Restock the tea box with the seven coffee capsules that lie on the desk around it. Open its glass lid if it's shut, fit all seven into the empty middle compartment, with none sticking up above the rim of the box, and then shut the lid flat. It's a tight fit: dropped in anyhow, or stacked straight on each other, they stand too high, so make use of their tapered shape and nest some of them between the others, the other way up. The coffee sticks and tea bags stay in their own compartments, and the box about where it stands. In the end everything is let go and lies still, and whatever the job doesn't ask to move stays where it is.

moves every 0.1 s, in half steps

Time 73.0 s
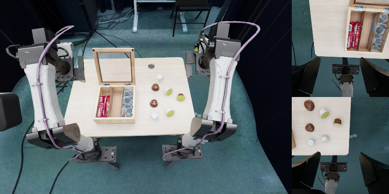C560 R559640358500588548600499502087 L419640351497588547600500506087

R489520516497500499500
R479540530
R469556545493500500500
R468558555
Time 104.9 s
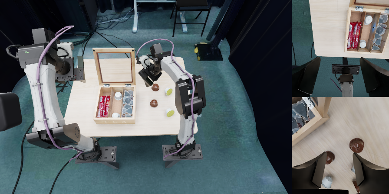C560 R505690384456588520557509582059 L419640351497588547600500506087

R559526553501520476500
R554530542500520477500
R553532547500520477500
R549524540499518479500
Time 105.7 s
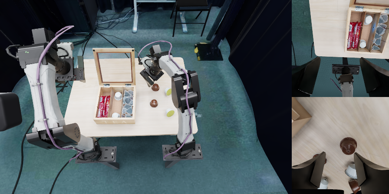C560 R509699389467592519564507577063 L419640351497588547600500506087

R535518530502516485500
R533514531505514485500
R532512532505514485500
R530512533505512485500
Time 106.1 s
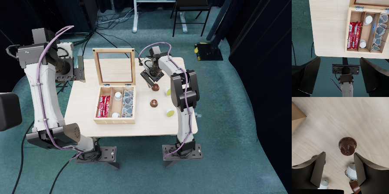C560 R510702389470594518567507574063 L419640351497588547600500506087

R529510531506512487500
R529504531507510489500
R528498530508510490500
R528496530508508490500
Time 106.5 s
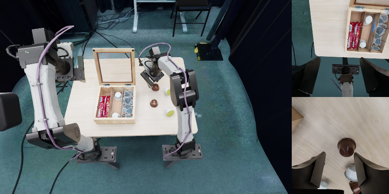C560 R510704390471594518568507573063 L419640351497588547600500506087

R527496528507508489500
R529498527507508489500
R524498523506506491500
R518500514503506493500
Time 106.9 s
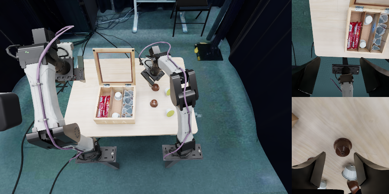C560 R512703392474594521569502572063 L419640351497588547600500506087

R514500510
R509500506
hold
hold
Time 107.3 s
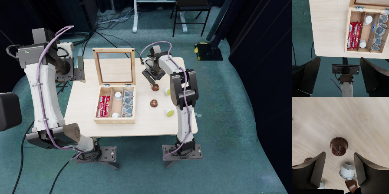C560 R513703393476595522570501571063 L419640351497588547600500506087

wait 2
R504514491
R510530482
R510544482
R507548484
R499530498
